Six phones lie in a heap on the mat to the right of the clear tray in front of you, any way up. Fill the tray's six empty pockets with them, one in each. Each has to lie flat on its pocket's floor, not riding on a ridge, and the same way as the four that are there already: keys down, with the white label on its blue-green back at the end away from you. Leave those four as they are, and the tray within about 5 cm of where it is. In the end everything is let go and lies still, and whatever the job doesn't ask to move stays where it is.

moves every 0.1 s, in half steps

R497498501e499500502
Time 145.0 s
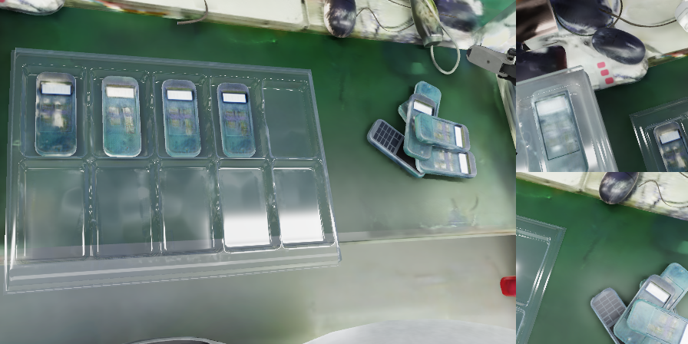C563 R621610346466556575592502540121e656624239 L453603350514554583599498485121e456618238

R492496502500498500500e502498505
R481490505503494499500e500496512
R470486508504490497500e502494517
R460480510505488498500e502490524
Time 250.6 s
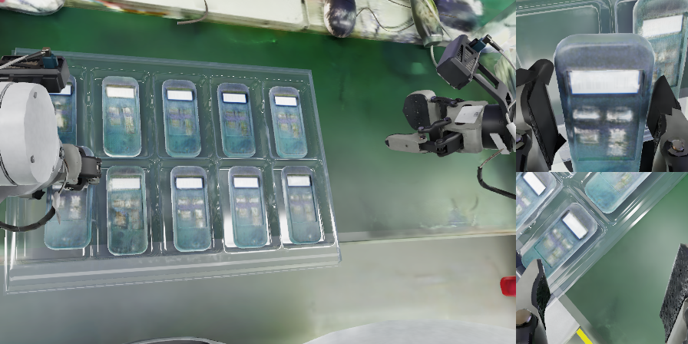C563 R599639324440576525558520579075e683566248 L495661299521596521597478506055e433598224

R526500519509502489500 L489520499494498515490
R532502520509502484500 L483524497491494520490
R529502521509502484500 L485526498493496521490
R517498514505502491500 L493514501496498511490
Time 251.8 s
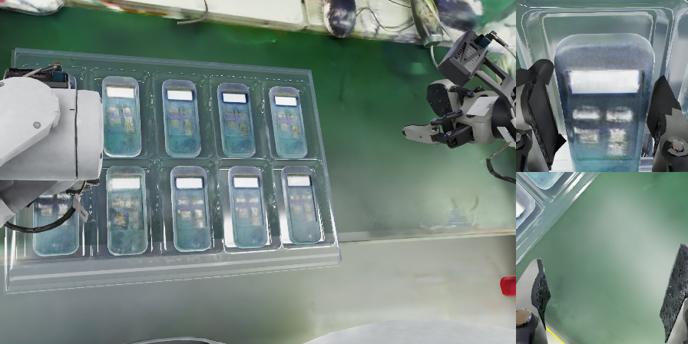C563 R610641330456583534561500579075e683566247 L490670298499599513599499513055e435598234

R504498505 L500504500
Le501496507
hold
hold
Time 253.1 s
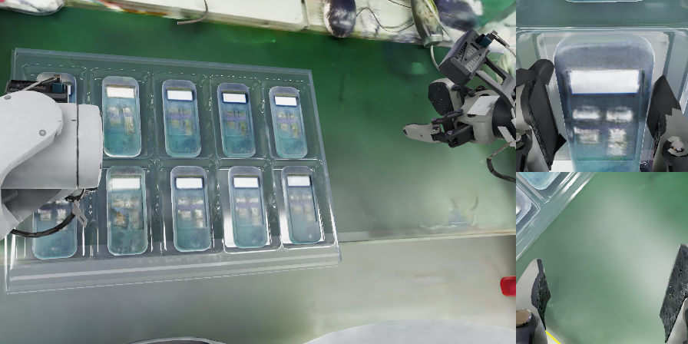C563 R610640331456583535562499579075e683566247 L489677298498599513599500513055e437600234

L503504499500502500506
L503502499
hold
L503502499
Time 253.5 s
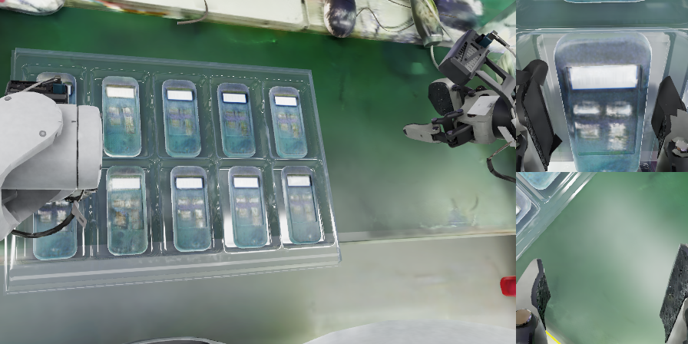C563 R610640331456583535562499579075e683566247 L489678298498599513599501512060e437600234

L503502499
hold
L503480499
L503460499
L501432503500500500513
L498418503500500500513
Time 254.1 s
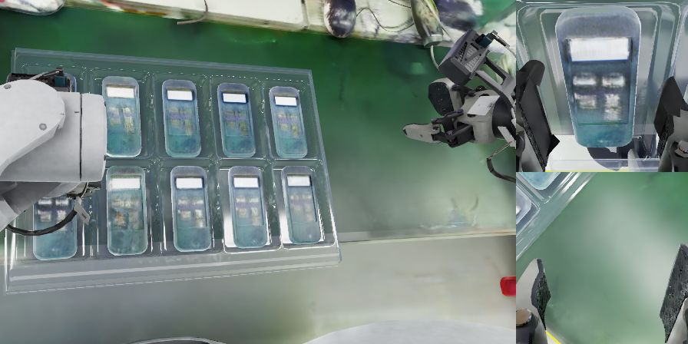C563 R610640331456583535562499579075e683566247 L490669297498599511599501512067e435597236

L498408508503500499512
L498406508503500499505
L498440508e486458513
L498476508e492474509
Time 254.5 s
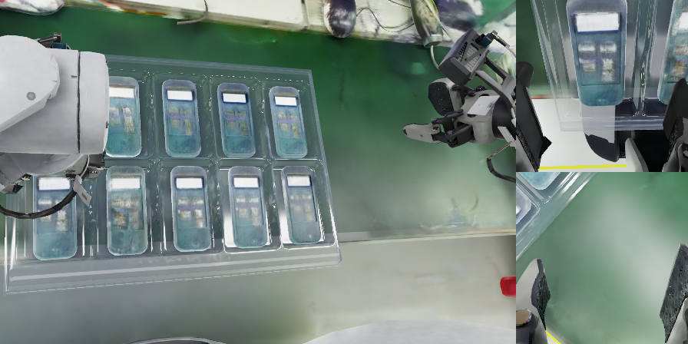C563 R610640331456583535562499579075e683566247 L490656298499599512599500512075e432590238

L496498500
hold
hold
hold
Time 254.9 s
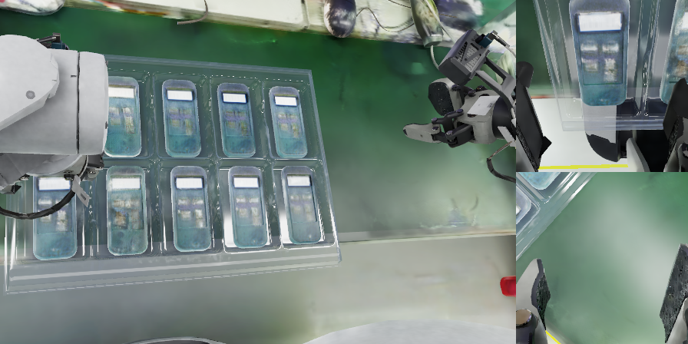C563 R610640331456583535562499579075e683566247 L490656298499599512599500512075e432589238

hold
hold
hold
hold
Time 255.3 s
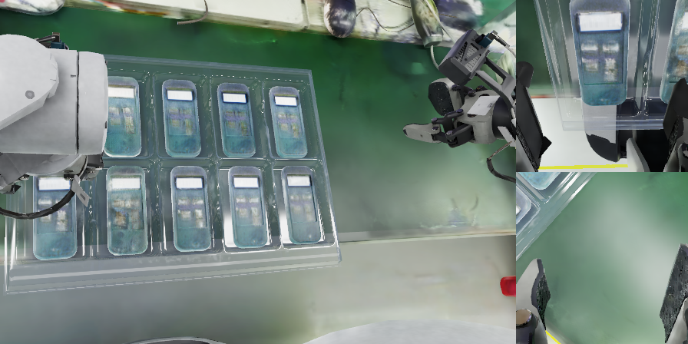C563 R610640331456583535562499579075e683566247 L490655298499599512599500512075e432589238

hold
hold
hold
hold
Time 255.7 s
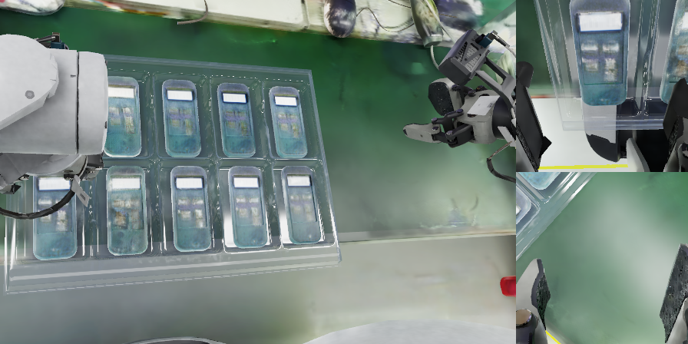C563 R610640331456583535562499579075e683566247 L490655298499599512599500512075e432589238

done
